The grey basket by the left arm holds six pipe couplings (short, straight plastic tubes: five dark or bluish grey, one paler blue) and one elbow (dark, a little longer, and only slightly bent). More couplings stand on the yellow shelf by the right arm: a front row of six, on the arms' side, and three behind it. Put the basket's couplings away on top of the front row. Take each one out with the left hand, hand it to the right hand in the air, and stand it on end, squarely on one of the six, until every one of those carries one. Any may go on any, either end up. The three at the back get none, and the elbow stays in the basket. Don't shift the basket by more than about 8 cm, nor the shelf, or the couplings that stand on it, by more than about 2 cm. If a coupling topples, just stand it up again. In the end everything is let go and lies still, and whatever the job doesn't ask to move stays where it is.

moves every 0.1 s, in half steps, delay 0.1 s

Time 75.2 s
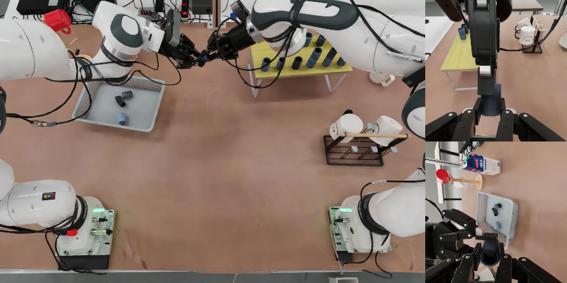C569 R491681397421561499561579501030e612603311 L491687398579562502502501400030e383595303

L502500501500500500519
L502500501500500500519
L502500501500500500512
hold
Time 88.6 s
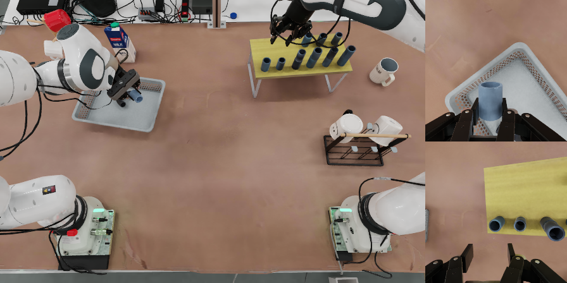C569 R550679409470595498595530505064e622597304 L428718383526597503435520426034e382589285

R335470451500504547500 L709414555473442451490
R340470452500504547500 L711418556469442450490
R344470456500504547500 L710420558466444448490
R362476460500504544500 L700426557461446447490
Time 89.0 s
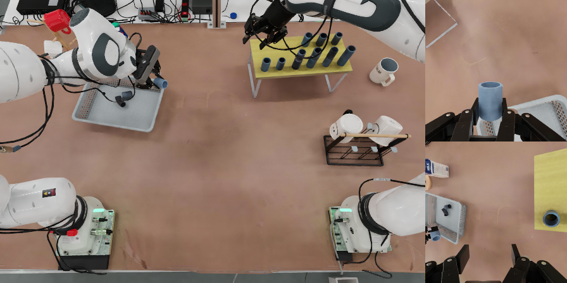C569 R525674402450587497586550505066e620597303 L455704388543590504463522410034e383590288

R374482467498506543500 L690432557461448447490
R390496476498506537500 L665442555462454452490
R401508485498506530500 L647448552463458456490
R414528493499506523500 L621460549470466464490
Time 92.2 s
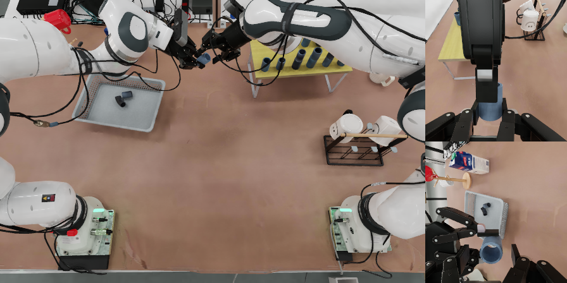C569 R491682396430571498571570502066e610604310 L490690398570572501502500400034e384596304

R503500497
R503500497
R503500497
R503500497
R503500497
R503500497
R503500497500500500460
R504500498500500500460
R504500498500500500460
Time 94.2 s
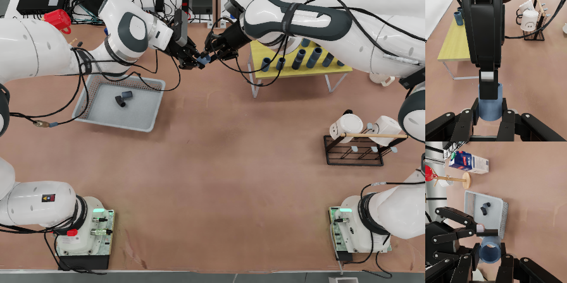C569 R491683396430571498571570502034e611603310 L490690398570572501502500400040e384596304

L500500503500500500514
hold
hold
hold
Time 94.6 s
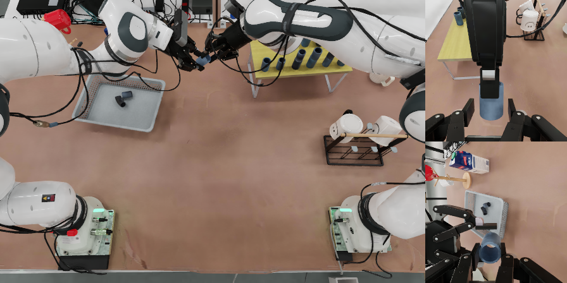C569 R491682395430571499571570502034e611603309 L490690398570572501502500400054e384596304

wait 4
R506500502 L496500502
R512498502 L489500501
R542494506499500494490 L469502500
R572490508500498487490 L450502497497498500500
R627492520501496464490 L434506495491490505500
R676498533505494441490 L424510488484482507500
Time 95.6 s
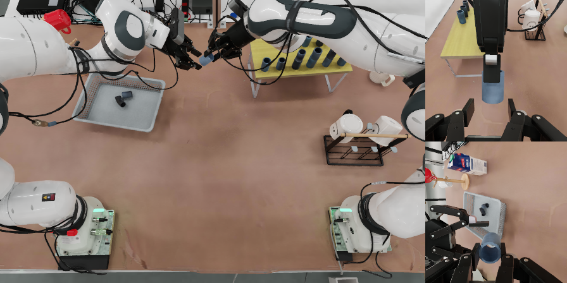C569 R496682397431573498573569502034e612602309 L487690400570572501504498400054e383596304

R704504546505496426490 L426514485475468511500
R709506552506498421490 L432518482467458514500
R697514558507500420490 L431524479459444518500
R685526563505500419490 L429532479452434523500
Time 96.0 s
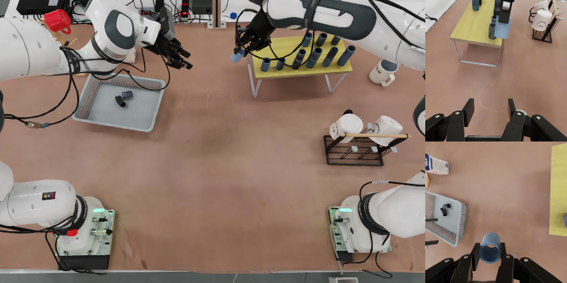C569 R529684404464593498593536507034e616599307 L477692400567574503524482405054e382594301

R646536557505500429490 L416540482448424525494
R610542553504500439490 L411546485447418526494
R561542543505502460490 L402550489450414526493
R530540536505502473490 L398552491453410526500
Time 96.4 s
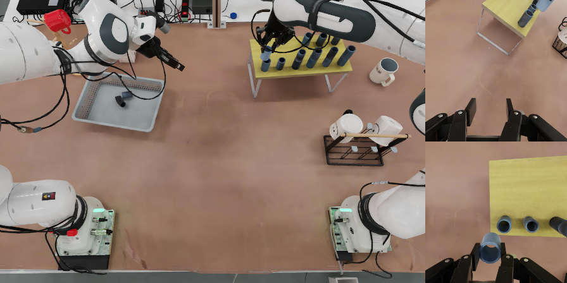C569 R548688408491600499599509509034e616600308 L466697400558581504557463427048e382593298

R514530527504504483490 L396554491458408525500
R511518525504504485490 L396554491462406523500
R509508523506504490490 L397552489465406523500
R508502525506504490490 L397550489468404520500
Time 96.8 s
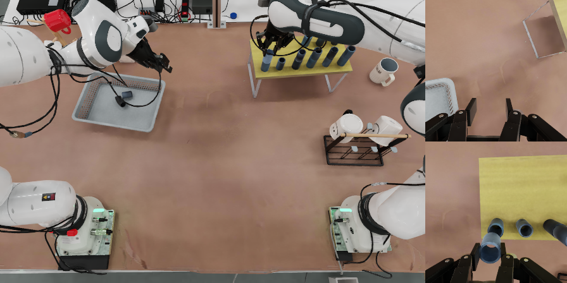C569 R550693409496600498599504510034e615602311 L451706400547588508586457473047e382592296

R506500524506504490490 L397548489472402518500
R506500524506504490490 L397548489475402518500
R506500524506504490490 L398548488477400518500
R506500524506504490490 L400548489480400515500
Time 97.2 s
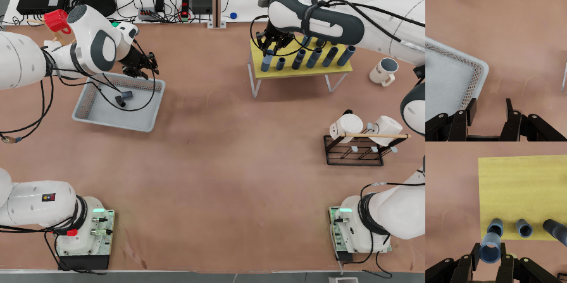C569 R550693409496600498599504509034e614602311 L434714400532594512587466535047e381592295

R506500524506504490490 L402546489486400514500
R502500520505502491490 L404546490488400514500
R500500513 L411542488493400512500
R501500506 L418540489495400509500
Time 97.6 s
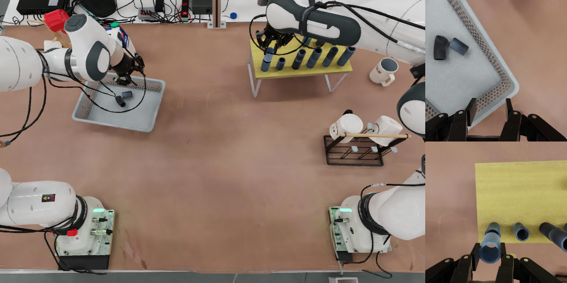C569 R551693412500600501600500508034e613603312 L419722400518597517557476579047e379592295

L430536491499406507500
R506498499 L437536491502412507500
R504498498 L447538495503424505500
R503498497 L456544497505434504500
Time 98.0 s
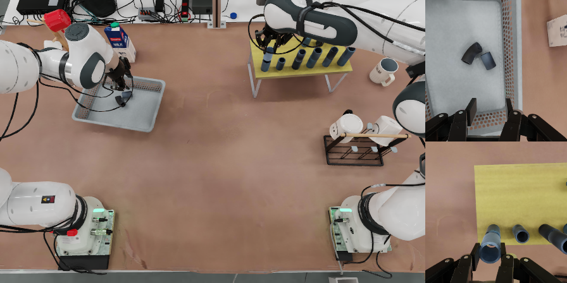C569 R551694412501600500600499508034e613604312 L408726399506598520518479596047e379592296

R501498496 L466554503506448502500
R501498496 L474566507506456502500
R501498496 L484572510506468499500
R501498496 L491576511503478500500
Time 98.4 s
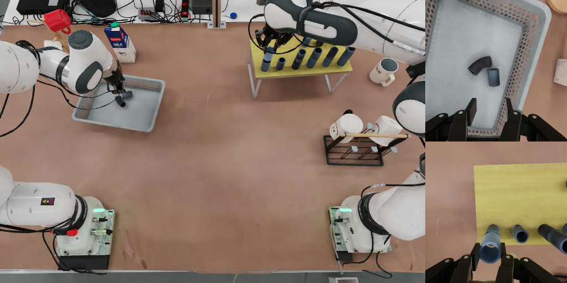C569 R551694412501600500600499508034e613604312 L401733400497597523485477596047e378594300

R501498496 L500568513503490500500
R501498496 L504560514
R501498496 L509546518
R501498496 L511538517
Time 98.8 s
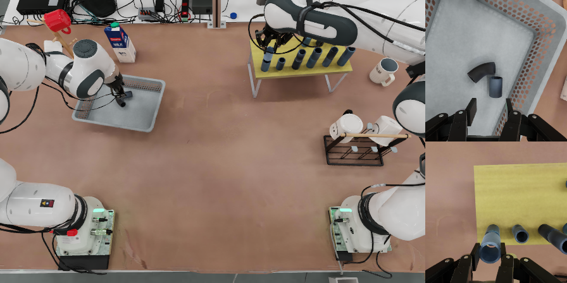C569 R551694412501600500600499508034e613604312 L399741400496597523478477595047e378596306

R501498496 L513528516
R501498496 L513522513503506503500
L512516510503506503500
L512512507503506503500
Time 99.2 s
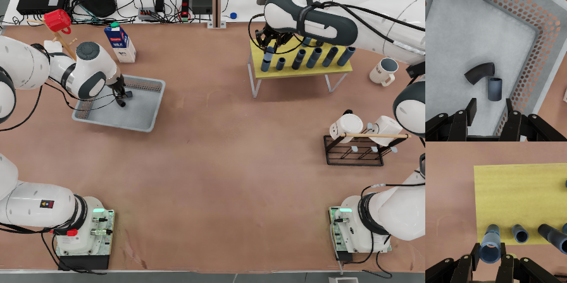C569 R551693412501600501600499508034e613604312 L399744401496597523478477595047e379598309

L512510507
L512508507
L510508506
L507508504
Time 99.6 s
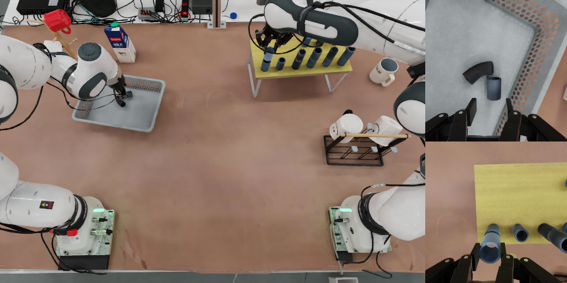C569 R551693412501600500600499508034e613604312 L400745402495597524480476595047e379599310

L503506503
hold
hold
hold
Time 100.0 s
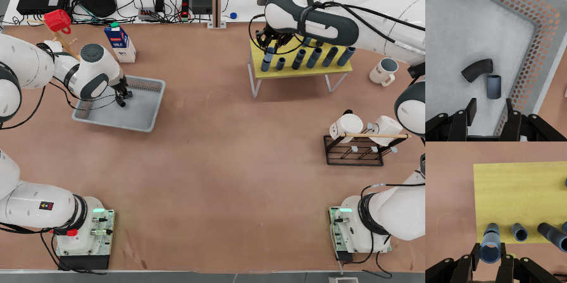C569 R551693412501600500600499508034e613604312 L400746403495597524481476595047e380599311

L498496499
hold
hold
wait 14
L499500494
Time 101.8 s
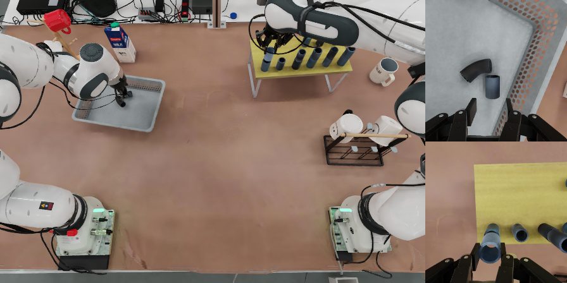C569 R551693412501600500600499508034e613604312 L400746403495597524481475595047e380599311

L499502494
L499502494
R499502502 L500508500
L499512507
R499508502 L500530513
R497514500 L497548519
R497518500 L496564523
R497520500 L500576528
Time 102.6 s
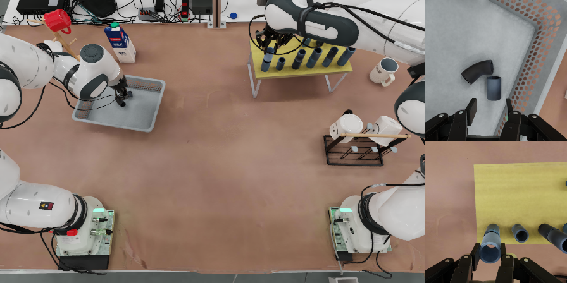C569 R551694412501600501600499508034e613604312 L399748402495597524481476595047e380600313

R497518500 L501574533
R497516503 L506568534
R497512503 L507554529
R496510505 L508540525
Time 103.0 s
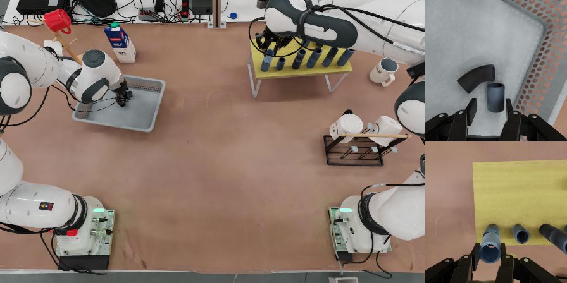C569 R551696411501600500600499508034e613604312 L398756403496597523480477595047e380604317

R496508505 L508528522
R496506505 L506520521
R496506505 L506518521
R496506505 L506516521
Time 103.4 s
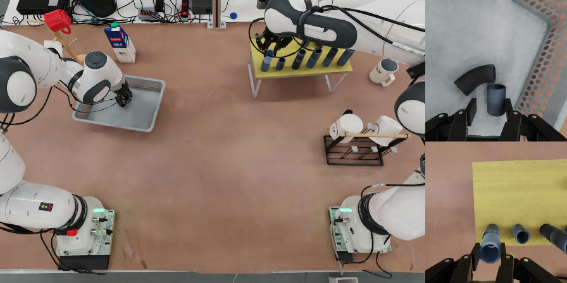C569 R551696411501600501600499508034e613604312 L399757404496597523480476595047e381606320

R496506505 L506518518
R496504505 L505516512
R496502505 L504512508
R497500503 L500504503
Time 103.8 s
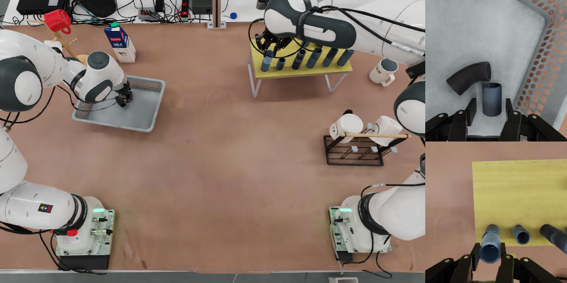C569 R551697411501600500600499508034e613604312 L400759406495597524481476595047e383607321

R497498503
R497498503 L497496497
R497498503 L498496496
R497498503 L498496496
L498496496
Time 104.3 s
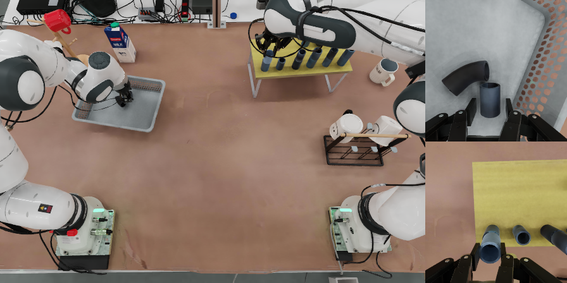C569 R551697412501600501600499508034e613604312 L400760406495597524481475595047e383608322

L499496494
L498496496
L499496494
L499496494
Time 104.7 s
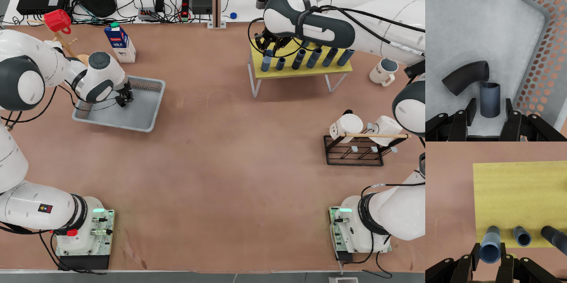C569 R551697412501600501600499508034e612604313 L400760406495597524481475595047e383608322

L498496496
L499496494
L499496494
L498496496
L498496496
L498496496
L500496497
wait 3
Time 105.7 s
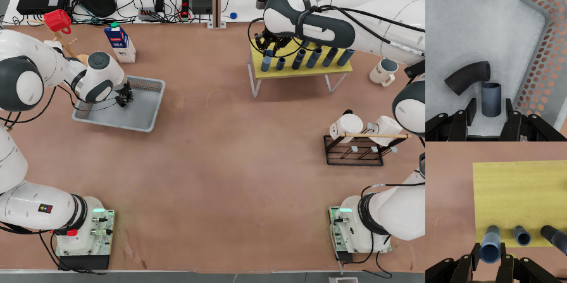C569 R551697412501600500600499508034e612604313 L399759406495597524481475595047e383607321

hold
hold
R498500499498502499517 L500502500498500499460
R498500499498502499517 L500502500498500499460
R500500500500502500517 L500502500498500499460
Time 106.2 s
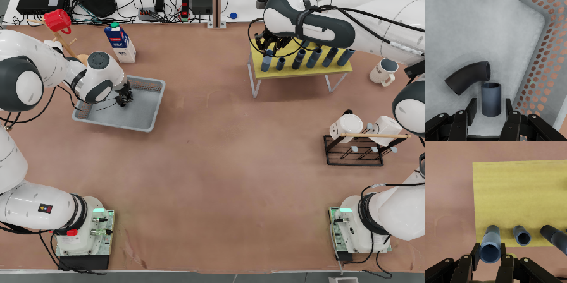C569 R551697412501600500600499508040e612604313 L399759406495597524481475595030e383607321

R499500502500502500510 L500502500498500499470
L503502500500500500471
L503502500500502500471
hold
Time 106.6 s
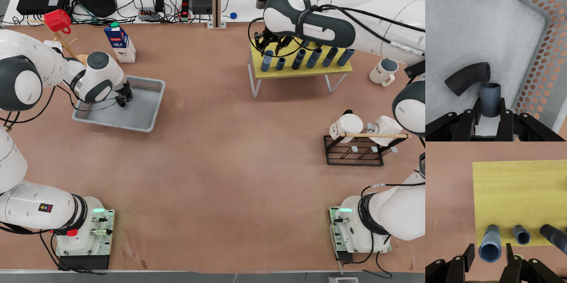C569 R551697412501600500600499508050e612604313 L399759406496597524480475595030e382607321

hold
hold
hold
hold
R499494502 L501492498
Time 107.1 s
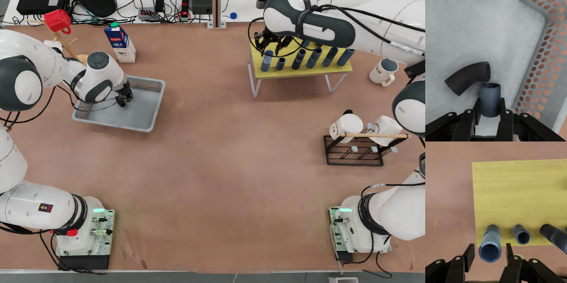C569 R551697412501600500600499508050e612604313 L399759406496597524481476595030e382607321

R499488502 L501482496
R499466502 L502452488
R500446500 L503424481
R498434499 L506392471498502499490
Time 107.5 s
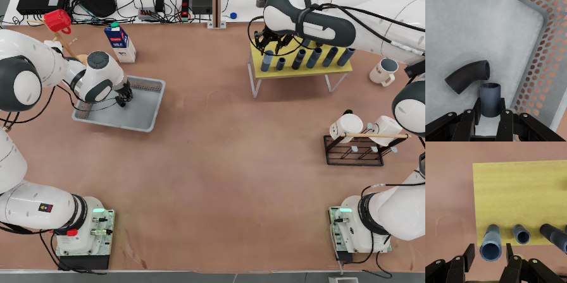C569 R551694412501600500600499507050e612604313 L400756406496597525482475595030e382605318

R500428497 L507368464497506500490
R495444493501500506500 L514370462497518500490
R491460489501500508500 L518382463497530500490
R484474484500500513500 L528412469497546500490
